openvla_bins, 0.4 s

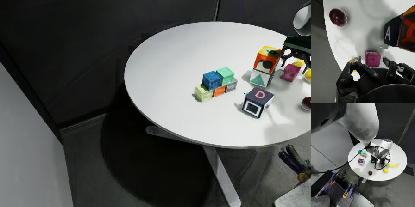R 612 -151 911, 7 71 70, -72 -45 53, 83. Camera 649, -7 -69 -72

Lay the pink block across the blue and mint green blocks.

128 132 133 128 128 128 237
